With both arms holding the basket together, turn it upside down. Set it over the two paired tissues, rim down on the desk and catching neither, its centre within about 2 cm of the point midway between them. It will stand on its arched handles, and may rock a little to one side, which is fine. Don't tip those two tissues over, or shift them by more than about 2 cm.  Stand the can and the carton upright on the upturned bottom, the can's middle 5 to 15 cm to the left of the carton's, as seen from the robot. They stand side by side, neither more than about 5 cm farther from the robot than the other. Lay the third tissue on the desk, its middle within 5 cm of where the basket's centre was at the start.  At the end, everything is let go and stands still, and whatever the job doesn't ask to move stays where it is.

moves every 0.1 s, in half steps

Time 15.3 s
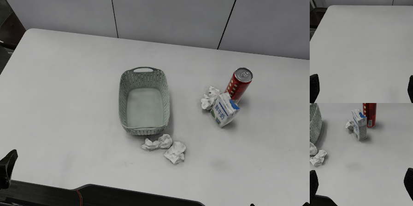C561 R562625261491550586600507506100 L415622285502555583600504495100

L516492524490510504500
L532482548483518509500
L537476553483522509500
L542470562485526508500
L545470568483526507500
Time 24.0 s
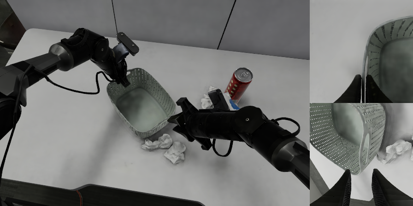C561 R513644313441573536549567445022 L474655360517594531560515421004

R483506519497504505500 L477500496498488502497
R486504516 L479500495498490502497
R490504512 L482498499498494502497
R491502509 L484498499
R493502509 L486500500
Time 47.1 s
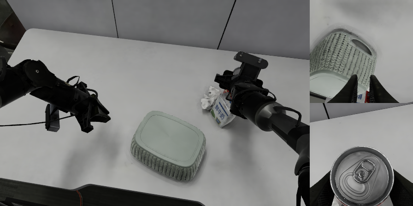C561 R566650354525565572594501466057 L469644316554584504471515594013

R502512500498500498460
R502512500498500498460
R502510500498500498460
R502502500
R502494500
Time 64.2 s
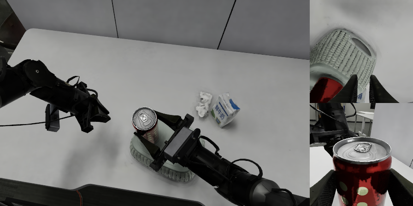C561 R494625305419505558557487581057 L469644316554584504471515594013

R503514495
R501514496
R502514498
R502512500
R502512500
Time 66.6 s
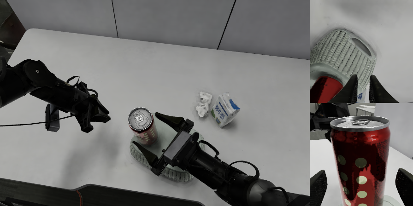C561 R495630304419509558557489582079 L469644316554584504471515594013

R496468503507498509505
R494460503510498511500
R494462503510498511500
R494466503509500509500
R509474493507500507500
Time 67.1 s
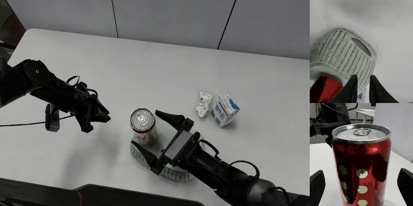C561 R495628304418506558557489581083 L469644316554584504471515594013

R522484484
R545496467
R564506454
R554510457
R558514467491510493500
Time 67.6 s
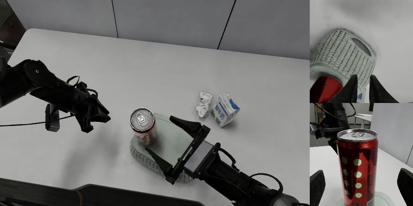C561 R504625298419502559558488580083 L469644316554584504471515594013

R565520476486522490500
R575532488479534485500
R580542504475542482500
R578546518472544478500
R574550523472542476500
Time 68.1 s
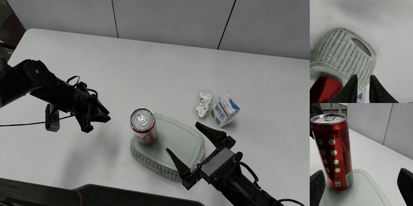C561 R518627298436515575575491566083 L469644316554584504471515594013

R573550527470540474500
R570546532468538475500
R567540540466536477500
R568538544464532477500
R568536546464526475500
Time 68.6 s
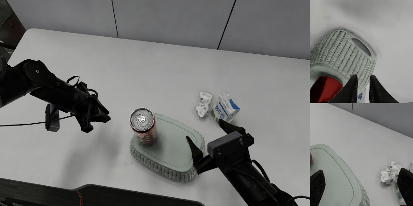C561 R531634305459538583587490548083 L469644316554584504471515594013

R570536548461522474500
R550534533468512479500
R549536531467508481500
R556538536462508480500
R549534531467506483500
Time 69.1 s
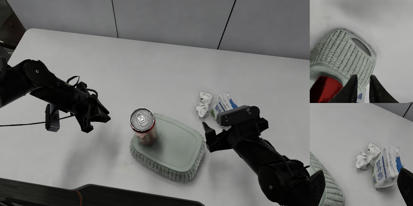C561 R544637315477560577591487538083 L469644316554584504471515594013

R551536530466502487500
R551536530463502494500
R547534531463502496500
R527528516473500498500
R522526511476498502500
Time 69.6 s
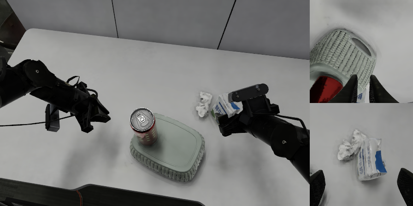C561 R553641322481574565592490537083 L469644316554584504471515594013

R524526508478498503500
R522524511479498505500
R517522507481498505500
R513520506483496505500
R510520502485496504500
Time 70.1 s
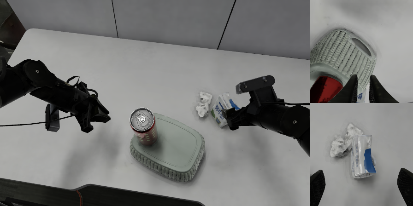C561 R558642326480579558593496538083 L469644316554584504471515594013

R509518503486496504500
R509518503486498504500
R509518503486498504500
R506516499488498504500
R501516496490496504500
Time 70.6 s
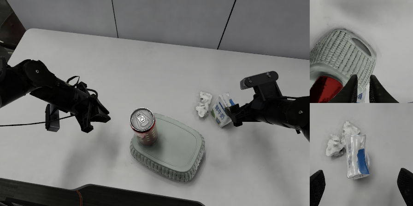C561 R560643327478581555593499538083 L469644316554584504471515594013

R497514492492496503500
R497512492492496503500
R497512492492498503500
R497512492492498501500
R495510495
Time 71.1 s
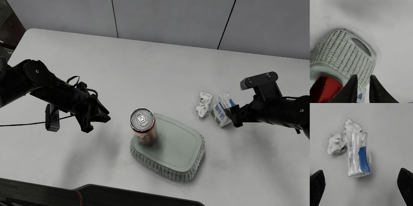C561 R560644327477582553592501539083 L469644316554584504471515594013

R498506498
hold
hold
hold
hold
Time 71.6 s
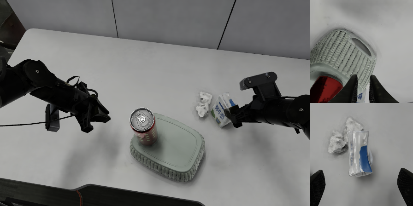C561 R560645327477582552592502539083 L469644316554584504471515594013

R492526513500490500500
R486552526500482500500
R485556531502480498500
R488552538504488499500
R488544542506496499500
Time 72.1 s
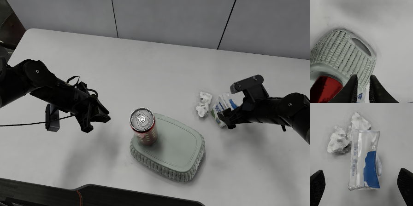C561 R557654330472584547588503547083 L469644316554584504471515594013

R491532534506500499500
R492522526
R493516521
R495508517506500499460
R498502512504500499460
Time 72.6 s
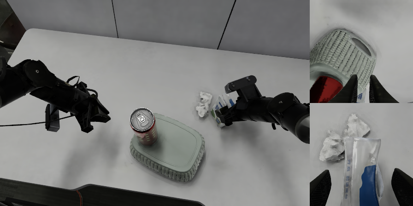C561 R556661334472583547588503547060 L469644316554584504471515594013

R499496508504500499460
R499496506504502499460
R499496504504502499463
R499496504504502499464
R501496504504502499465
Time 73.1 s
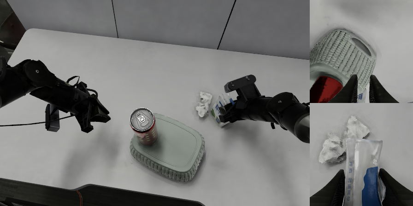C561 R556661335472583548588503547036 L469644316554584504471514594013

R500498502502500500465
R500490502
R500482500
R500460500
R500438500
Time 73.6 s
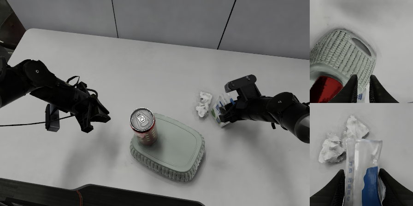C561 R556660334472583548588503547036 L469644316554584504471514594013

R498442502
R499458504
R501474506
R499478504
R499478504
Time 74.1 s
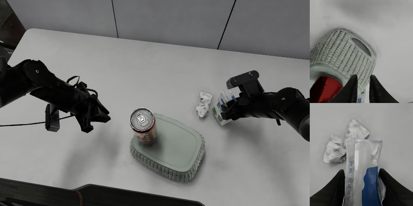C561 R556656334472584547588503547036 L469644316554584504471514594013

R499478506
R499482506
R501488504
R500494500
hold
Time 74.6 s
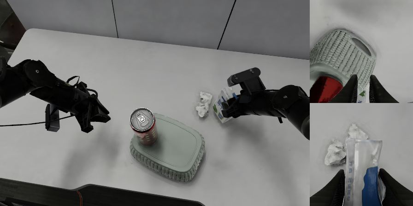C561 R556653335472583548588502548036 L469644316554584504471514594013

hold
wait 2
R476470475504490487490
R452438451506478477490
R433418432509472470490
R429420422511472468490
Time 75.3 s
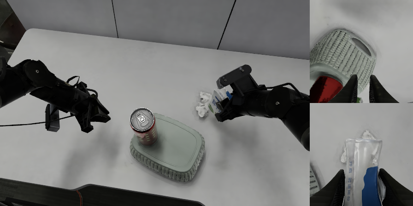C561 R549643330475583550582491556036 L469644316554584504471514594013

R428430418512480472490
R428434418515484477490
R436448427510492488490
R444462438508498499490
R447472444507502503490
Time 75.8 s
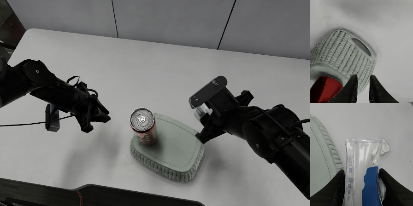C561 R532627313479581555573476564036 L469644316554584504471514594013

R464486461
R462494461499506508490
R454500455496508515490
R450502451497510517490
R450512453495512517490
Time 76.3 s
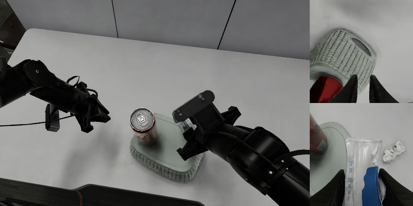C561 R523624304475579556577481561036 L469644316554584504471514594013

R457520458493512517490
R467524469494510513490
R481532483497506509490
R490534498
R494534503
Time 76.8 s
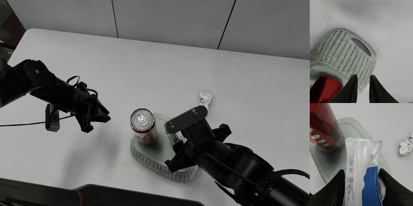C561 R518629297473579555583490555036 L469644316554584504471514594013

R493528505
R493526505
R493526505
R493530505
R495532505
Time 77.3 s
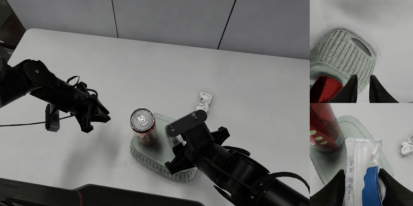C561 R518632298473579556583491554036 L469644316554584504471514594013

R494532503
R494524503
R495518505
R493514505
R494514503
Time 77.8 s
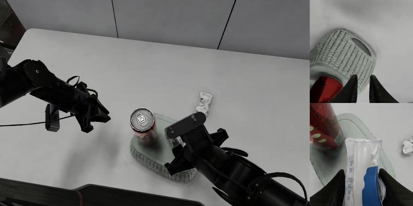C561 R518634298473578556583491554036 L469644316554584504471514594013

R494514503
R494514503
R496512503
R498512500
R500510498
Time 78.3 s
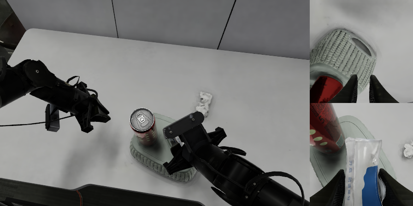C561 R517634298471577556583490556036 L469644316554584504471514594013

R502510498
R504510497
R504510497
R502510498
R504508497497500496528
R504508497498500498528
R504508497497500496522
R502498500500500500505
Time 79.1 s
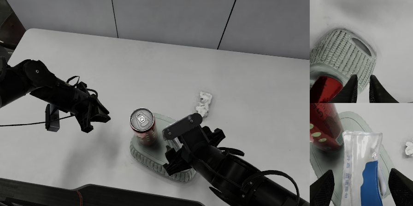C561 R517637298472579555582490556062 L469644316554584504471514594013

R502494500
R502494500
R500494500
R505482491
R509472482
R519448465
R525430452
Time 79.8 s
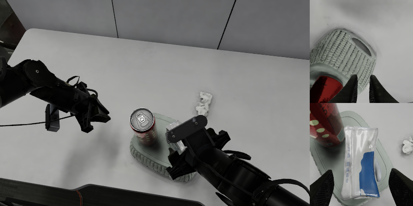C561 R519632295472578556582489556063 L469644316554584504471514594013

R531416463496512511500
R533412481491524522500
R538432510488534524500
R546452533487542522500
R547482553484542515509
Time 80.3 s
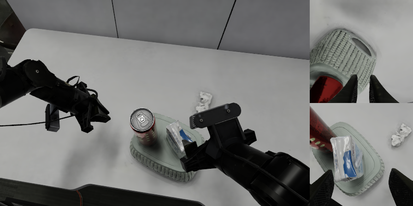C561 R526618295473578557592502540065 L469644316554584504471514594013

R545500566483542511509
R533510554485532506505
R529522556485530504500
R530530560484530502500
R531534566482530503500
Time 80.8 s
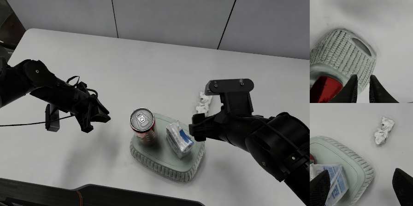C561 R533622307484583554598508518072 L469644316554584504471514594013

R529540568483530505500
R525544569483528505500
R523548569483528505500
R516532550488522504500
R514534548491522506500
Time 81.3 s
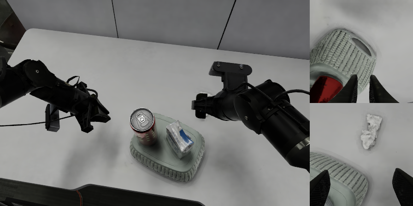C561 R538632320492589546600509500072 L469644316554584504471514594013

R515540554489522508500
R518548564487526508500
R512536551491520507500
R510536551493520507500
R511542557493520509500
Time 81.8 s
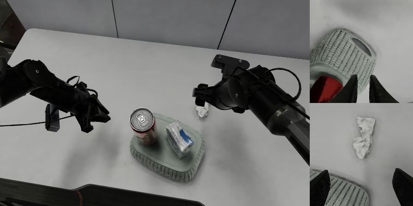C561 R541640328495592539599511487072 L469644316554584504471514594013

R512548563491524509500
R510538549493520509500
R507532543495518509500
R506526540497514509500
R506524538499514506500
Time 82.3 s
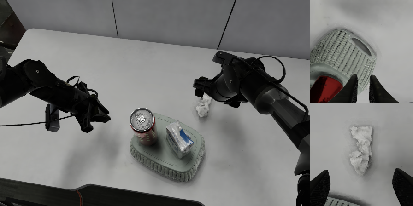C561 R543650337496594534596513475072 L469644316554584504471514594013

R505520532499512506500
R504516528501512506500
R504512526501510506500
R504510524501510506500
R503508522501508504500
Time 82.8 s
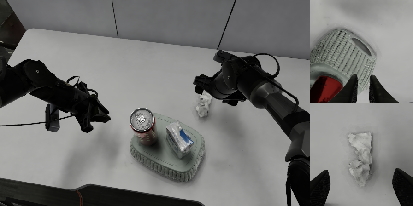C561 R544655342496594533594514470072 L469644316554584504471514594013

R503508520501508504500
R503508520501508504500
R502504516501508504500
R502500514501506504500
R502496510503504504500
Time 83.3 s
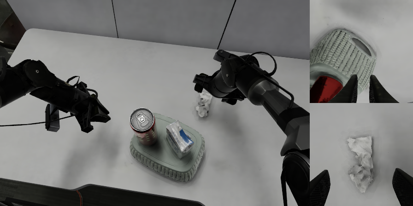C561 R544657344496595532593515468072 L469644316554584504471514594013

R501496508
R501496508
R501496506
R501496506
R501496504
R501498504
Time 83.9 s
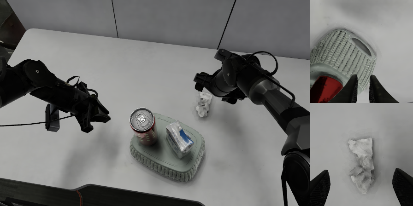C561 R545656344495594533593516467072 L469644316554584504471514594013

hold
hold
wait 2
R499530508
R497558519
R497570521
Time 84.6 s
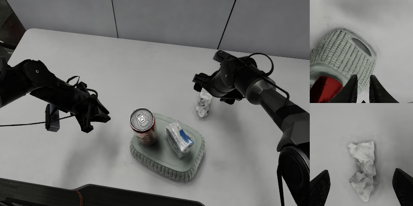C561 R544661347495594533593517466072 L469644316554584504471514594013

R499574516
R498568512
R499552508
R500540502
R504532497
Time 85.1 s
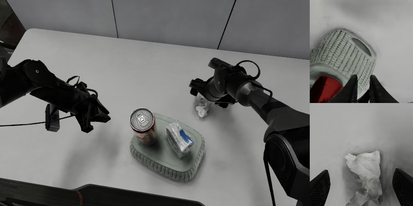C561 R543672350495594534592518466072 L469644316554584504471514594013

R503522495498500498460
R503514491498500498460
R503510491496500499460
R505508491498500498462
R504508489498498498475
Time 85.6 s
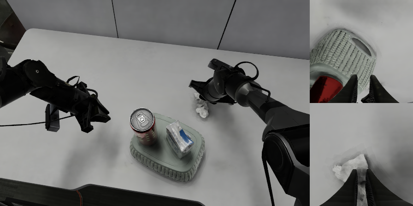C561 R543673351494594535592518465004 L469644316554584504471514594013

R504508489496498499493
R502508490
R503502493
R501502494
R501494494
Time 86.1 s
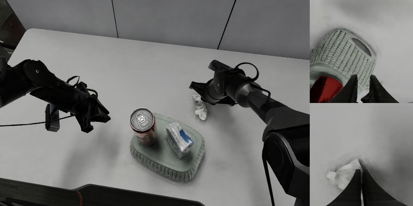C561 R544674349495594533592517466000 L469644316554584504471514594013

R499486496
R500462498
R498440502
R497444507
R496458511
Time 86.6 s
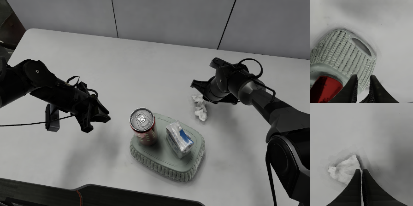C561 R544670348496595531593515465000 L469644316554584504471514594013

R496474511
R495480509
R496480511
R495482509
R497488507
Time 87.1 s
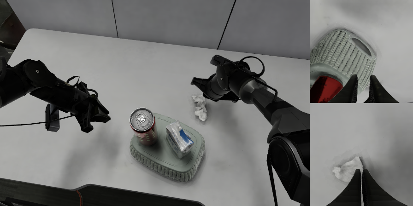C561 R544668349495594532592517466000 L469644316554584504471514594013

R498494502
hold
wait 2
R493490481497486492500
R488480461496472486500
R484476450493466483500
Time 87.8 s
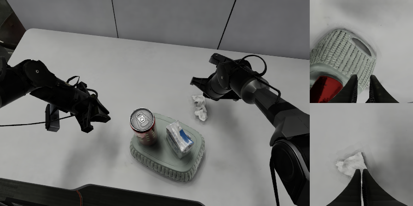C561 R543665348495595532594515470000 L469644316554584504471514594013

R484482450493466481500
R489490455491470483500
R497498468494480487500
R500500472494482489540
R500502474494484491540
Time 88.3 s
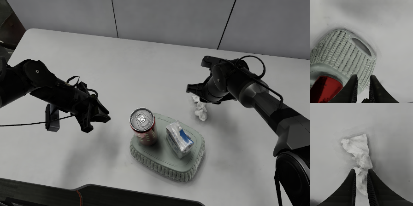C561 R540660341497596529599507487011 L469644316554584504471514594013

R498502474494484491540
R498502474496486490539
R498502474496486490525
R498502476496486490510
R499502478494486491500
